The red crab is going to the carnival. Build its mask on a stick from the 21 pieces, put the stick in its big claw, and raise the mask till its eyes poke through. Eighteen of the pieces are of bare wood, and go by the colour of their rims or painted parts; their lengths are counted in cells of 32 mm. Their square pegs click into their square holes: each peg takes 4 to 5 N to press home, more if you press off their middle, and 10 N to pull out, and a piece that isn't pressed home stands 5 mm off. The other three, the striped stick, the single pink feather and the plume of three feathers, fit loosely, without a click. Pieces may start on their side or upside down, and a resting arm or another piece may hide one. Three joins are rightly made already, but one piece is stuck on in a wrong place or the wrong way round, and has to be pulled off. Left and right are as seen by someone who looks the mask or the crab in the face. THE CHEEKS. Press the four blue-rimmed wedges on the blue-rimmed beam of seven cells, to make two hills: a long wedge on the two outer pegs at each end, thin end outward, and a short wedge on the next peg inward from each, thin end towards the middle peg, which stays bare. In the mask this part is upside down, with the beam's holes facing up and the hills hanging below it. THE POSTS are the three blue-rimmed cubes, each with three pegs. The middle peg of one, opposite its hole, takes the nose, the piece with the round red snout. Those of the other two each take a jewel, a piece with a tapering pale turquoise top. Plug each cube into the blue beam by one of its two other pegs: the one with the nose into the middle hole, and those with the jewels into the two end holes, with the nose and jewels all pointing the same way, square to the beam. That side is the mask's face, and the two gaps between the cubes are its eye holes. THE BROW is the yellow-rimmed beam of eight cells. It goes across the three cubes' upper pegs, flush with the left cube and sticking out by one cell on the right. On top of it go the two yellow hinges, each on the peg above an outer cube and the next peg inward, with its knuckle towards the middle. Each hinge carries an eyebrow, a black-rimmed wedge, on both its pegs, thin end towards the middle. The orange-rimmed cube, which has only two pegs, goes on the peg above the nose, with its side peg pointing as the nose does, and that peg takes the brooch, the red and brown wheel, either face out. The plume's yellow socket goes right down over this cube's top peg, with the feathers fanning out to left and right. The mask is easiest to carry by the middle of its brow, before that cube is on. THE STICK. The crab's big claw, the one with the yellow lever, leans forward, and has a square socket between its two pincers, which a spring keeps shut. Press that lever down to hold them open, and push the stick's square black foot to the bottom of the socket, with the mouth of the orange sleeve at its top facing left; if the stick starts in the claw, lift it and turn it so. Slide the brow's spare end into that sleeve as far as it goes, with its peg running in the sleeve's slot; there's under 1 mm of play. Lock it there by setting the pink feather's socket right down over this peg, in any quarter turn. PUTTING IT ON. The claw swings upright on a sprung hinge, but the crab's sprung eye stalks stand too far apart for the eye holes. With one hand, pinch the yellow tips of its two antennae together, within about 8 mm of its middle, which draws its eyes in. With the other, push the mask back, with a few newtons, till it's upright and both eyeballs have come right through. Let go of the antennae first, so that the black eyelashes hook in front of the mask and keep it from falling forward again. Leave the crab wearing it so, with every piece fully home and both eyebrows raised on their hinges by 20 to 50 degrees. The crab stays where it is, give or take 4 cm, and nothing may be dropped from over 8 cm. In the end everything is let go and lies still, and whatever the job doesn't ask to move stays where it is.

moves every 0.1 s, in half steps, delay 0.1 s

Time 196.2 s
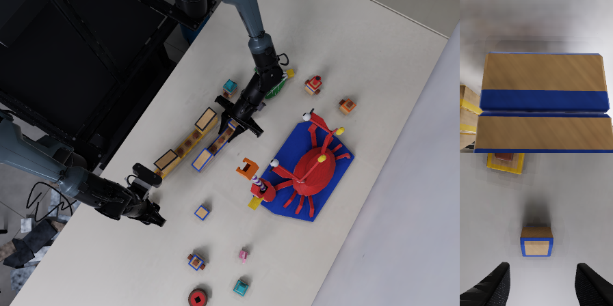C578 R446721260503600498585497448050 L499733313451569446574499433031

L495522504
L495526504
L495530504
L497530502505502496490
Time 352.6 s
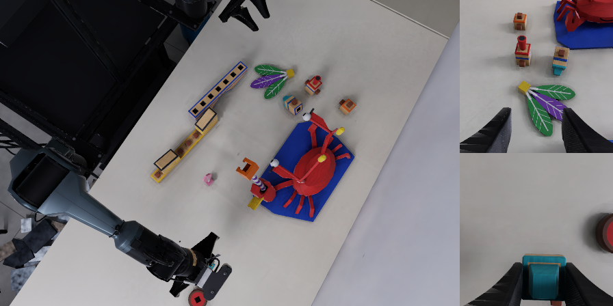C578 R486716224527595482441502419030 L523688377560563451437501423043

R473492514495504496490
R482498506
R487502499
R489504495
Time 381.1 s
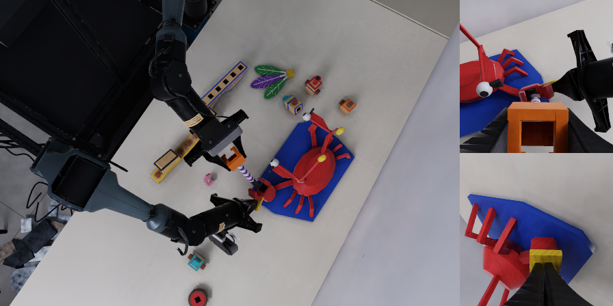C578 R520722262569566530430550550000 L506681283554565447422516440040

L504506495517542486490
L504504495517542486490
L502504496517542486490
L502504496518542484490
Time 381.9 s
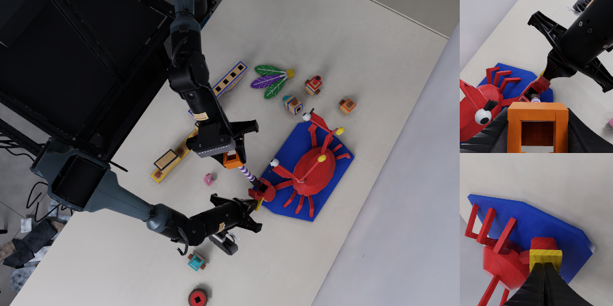C578 R520722262569566530430550550000 L505682283538571441409539488040

L503494493515540487490
L505496494515540487490
L505500496517540486490
L505506496519540486490
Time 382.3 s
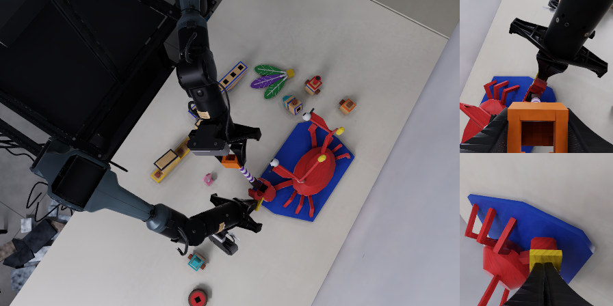C578 R520722262569566530430550550000 L505680283528574439413547517040

L505512496519540486490
L503514498521540488490
L503514498519534489490
L503514498517530490490
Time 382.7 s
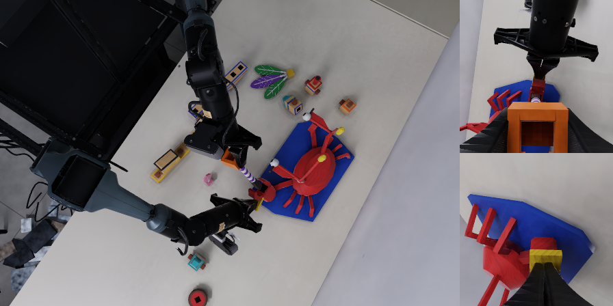C578 R520722262569566530430550550000 L505680283522578442423550539040

L506514498511520495490
L508514497508512497490
L508512497
L506512495
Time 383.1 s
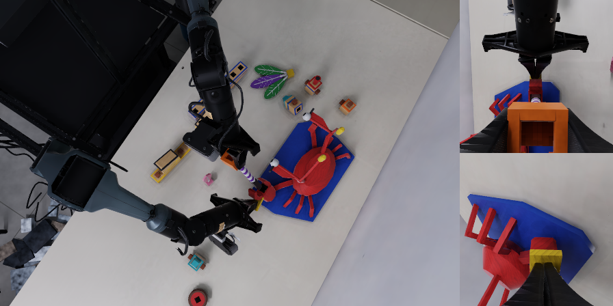C578 R520722262569566530430550550000 L504681283518581444431551551040

L506510495
L506510495
L506510495
L506510495
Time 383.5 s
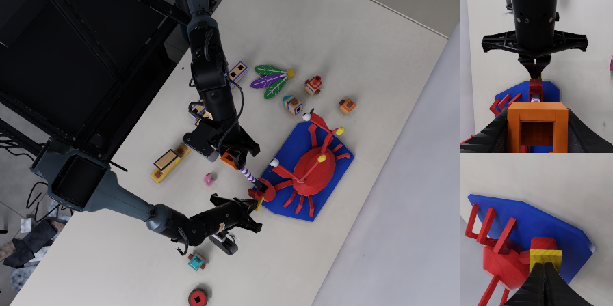C578 R520722262569566530430550550000 L504681283518581444431551552040

L508510497
L506512495
L506512495
L508512497
L508512497
L506512495
L506512495
L509508496497496502490
L512508496496494501490
L512514496496494501490
L513516493497494502490
L513516493497496502490
L513514493
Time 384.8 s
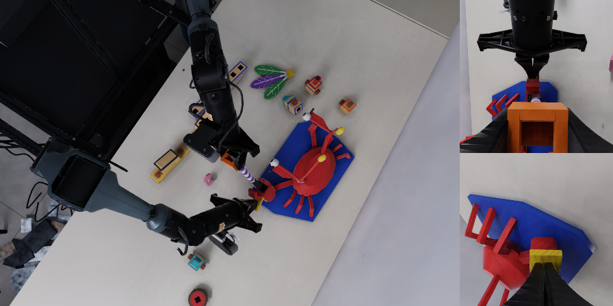C578 R520722262569566530430550550000 L504683283518581444430551551040

L515516494
L517516493
L517516493
L515516494
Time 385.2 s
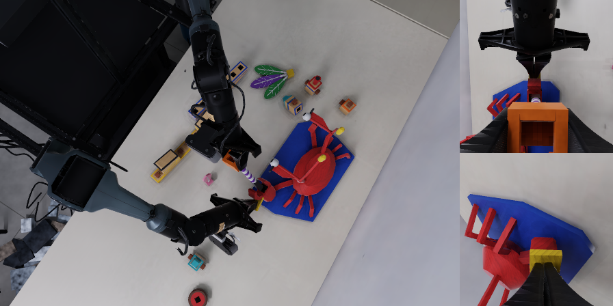C578 R520722262569566530430550550000 L506683282518580444430551550040

L514518495
L511518495
L511516495
L508514494
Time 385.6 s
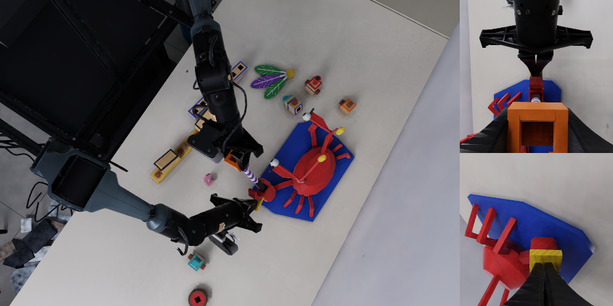C578 R520722262569566530430550550000 L506684282519580444430551550040

L508514494
L508514494
L508514494
L508514494
L508514494
L508514494
L506512495
L503510498
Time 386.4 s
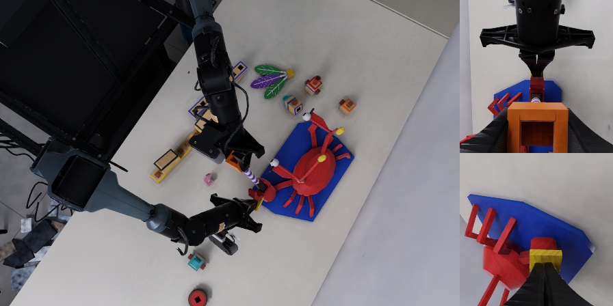C578 R520722262569566530430550550000 L507685282519580443430551550040

L502504499
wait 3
L502502499
L503504500500502500490
L504506499
L504506499
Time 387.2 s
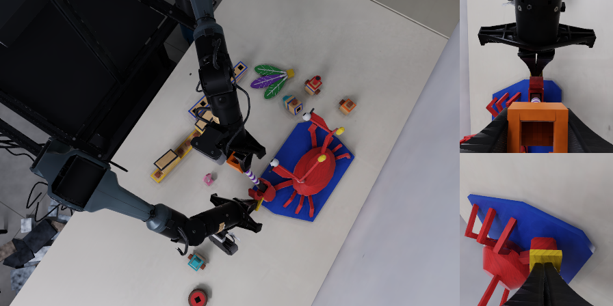C578 R520722262569566530430550550000 L508686282518580444429551550040

L502504499
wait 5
L500502500
L502502499
L502504499
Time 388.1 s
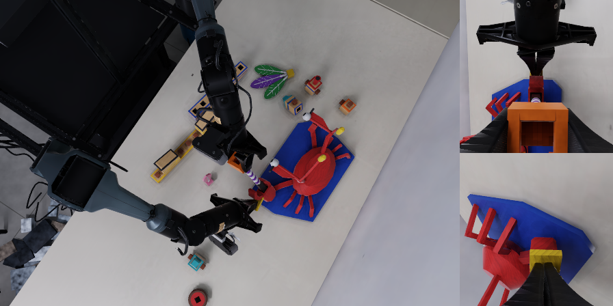C578 R520722262569566530430550550000 L508687282518581444430551550040

L502504496
L502508496
L503508498
L503504498
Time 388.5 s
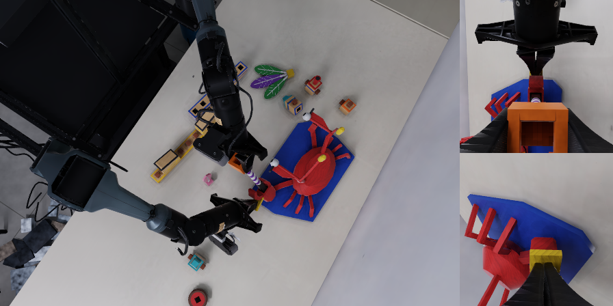C578 R520722262569566530430550550000 L509688282518581444430551550040

L502502499
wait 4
L500504497
L504508495
L505514494
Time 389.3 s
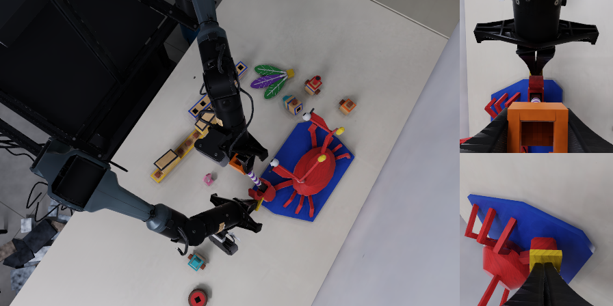C578 R520722262569566530430550550000 L509689281518581444430551550040

L507516493
L508518494
L508518494
L508518494
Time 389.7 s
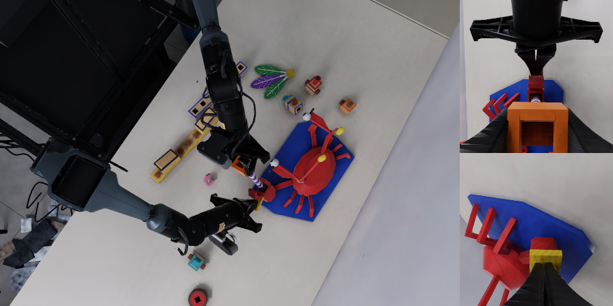C578 R520722262569566530430550550000 L510691280518581444430551550040

L507518493
L509522496502500499490
L510526497
L512528499504500499490
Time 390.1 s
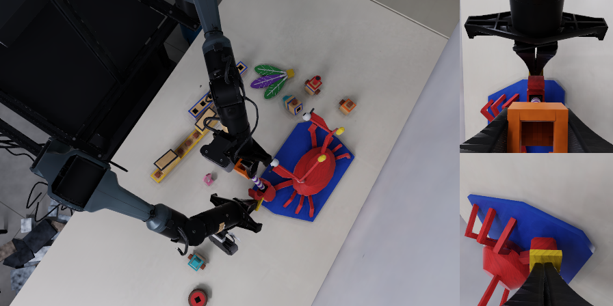C578 R520722262569566530430550550000 L512694279518581443430551550040

L513530501
L511524502
L510524503
L508526504503498498490
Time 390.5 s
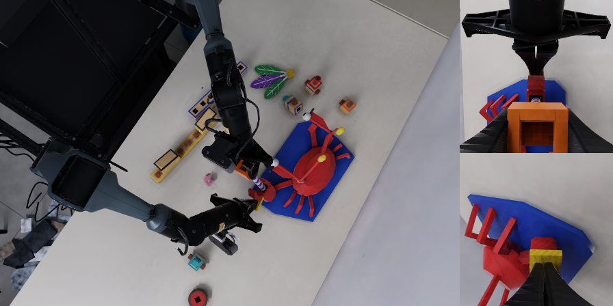C578 R520722262569566530430550550000 L512695279518580443430551550040

L508524501504498499490
L509522499507498500490
L510522500506500501490
L512524503504500502490
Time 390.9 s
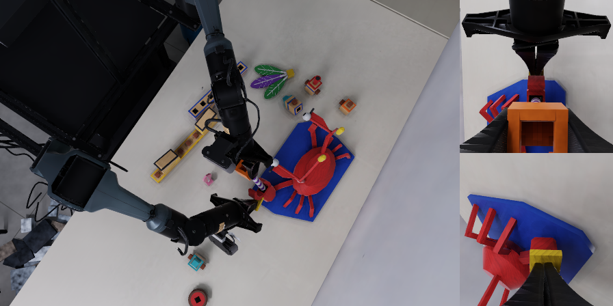C578 R520722262569566530430550550000 L512695279518581444430551550040

L507518503
L503510500502500499490
L500506500
L499502498
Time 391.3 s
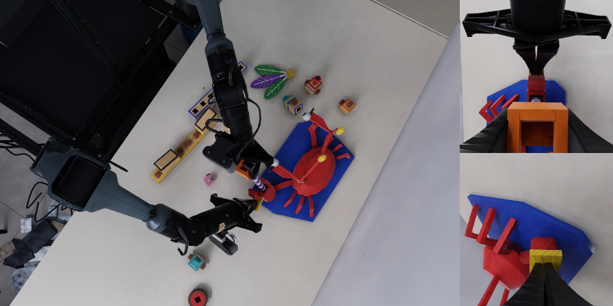C578 R520722262569566530430550550000 L513695279517581443430550550040

hold
hold
hold
hold
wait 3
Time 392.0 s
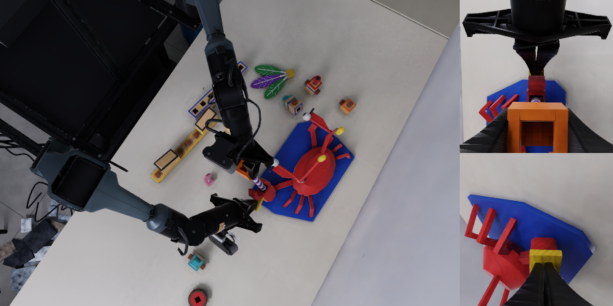C578 R520722262569566530430550550000 L513695279517581444430550550040

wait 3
R497498500
R494494499
R489486498
R484480499
R482472506
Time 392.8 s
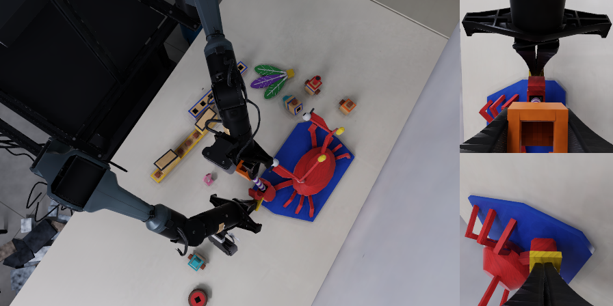C578 R519721261568567530429550550000 L512695279518581444430550550040

R484466512
R483462514
R483460517
R476454515
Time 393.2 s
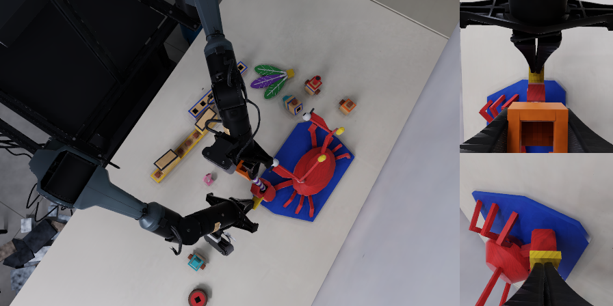C578 R516717262568567529429550550000 L512695279518581444430550550040

R472448513
R475452510
R480460510
R488472514
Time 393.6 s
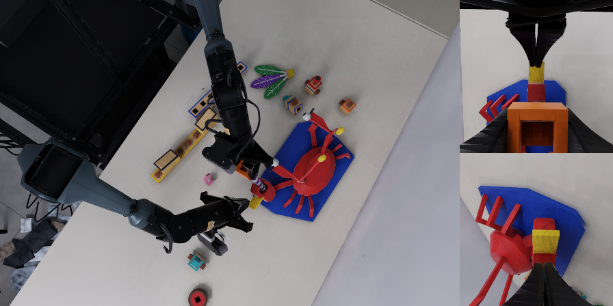C578 R513712262569568527430551551000 L512695279518581444430550550040

R492478516
R494482516
R496482515
R496482515
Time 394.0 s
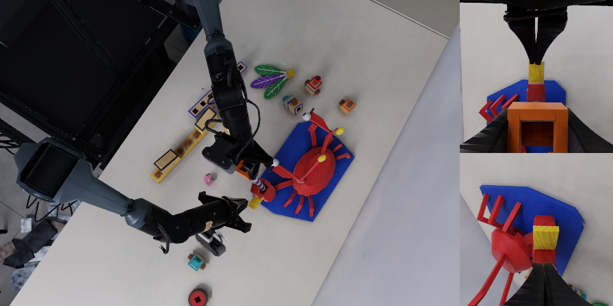C578 R512712262568568527430550551000 L512695279518581444430550550040

R496482515505496496500
R496482515505496496500
R496482515
R498482514
R498482514
R498484511
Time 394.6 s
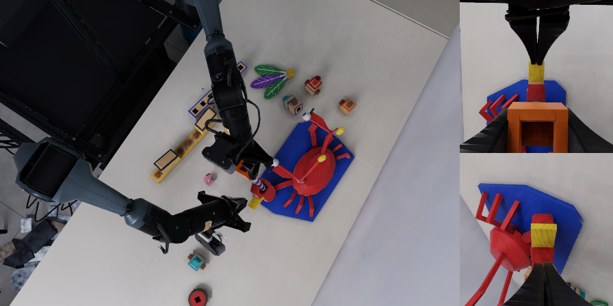C578 R512711262568567528430550551000 L512695279518581444430550550040

R499486508
R499488508
R499488508
R500488507
R500486507
R500486507
R500486507
R500486507
R500486507
R500488507
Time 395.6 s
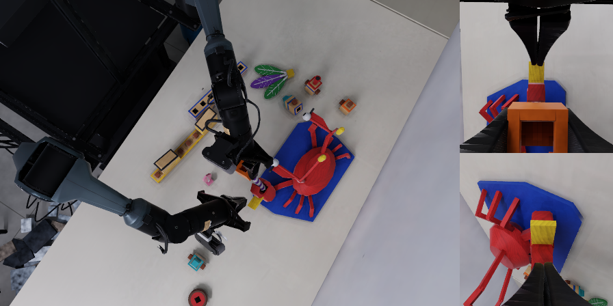C578 R512710263568567529430550550000 L512695279518581444430550550040

R501492504
R500498503
hold
hold
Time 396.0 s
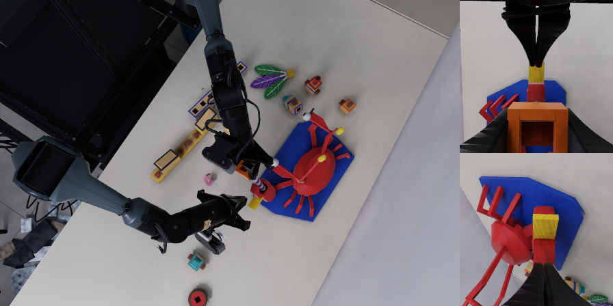C578 R512709263569566530430550551000 L512695279518581444430550550040

R497502500498500501500
R496504498496500501500
R482510486486502505500 L500500500500500500514
R471518474477502506500 L500500500500500500512
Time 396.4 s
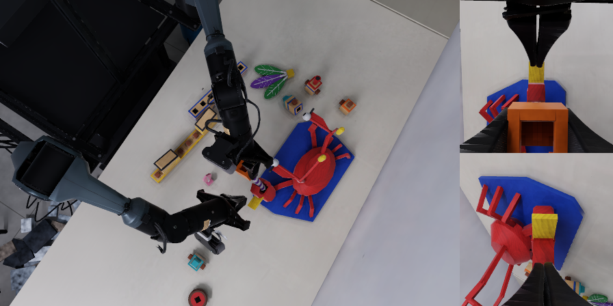C578 R511710263569567529430550550000 L512695279518581444430550550041

R457528457465504510500 L500500500500500500510
R449532446457504512500 L498488501
R441532439452504512500 L496474508
R440528437451502513500 L495468513
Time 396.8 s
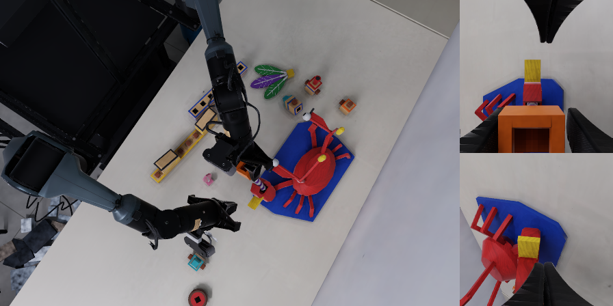C578 R503714257565575516427555541000 L513698279518582445430550552051

R439524436451500513500 L496454525
R438520438449498512500 L496444535497496502500
R438516438449498512500 L506450553497488507500
R440510440449496512500 L517462564498480511500
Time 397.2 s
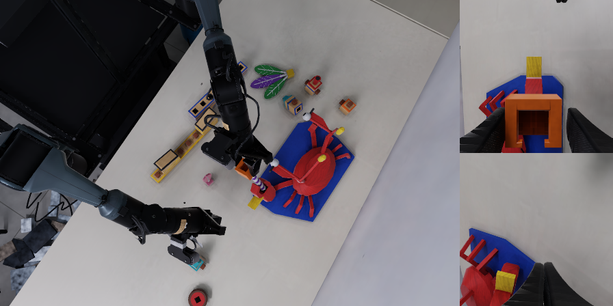C578 R493717249560580496423558526000 L512692283518581445430550551051

R442506440449496512500 L531482574499470516500
R445504444451494511500 L539496578498464521500
R461500456463496507500 L529496558497472517500
R465498458464494508540 L529498553494472516500
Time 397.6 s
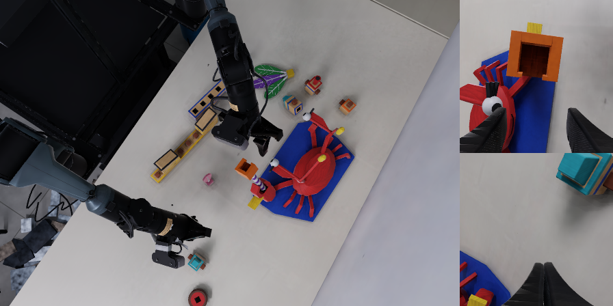C578 R484718241555581479419558509000 L519693296521584450419543539051

R462498458461494508540 L529498558493468517500
R469498463469496508540 L519496548492472516500
R468498462464494508520 L523498552492468516500
R464496460460490509506 L528502559491466519500
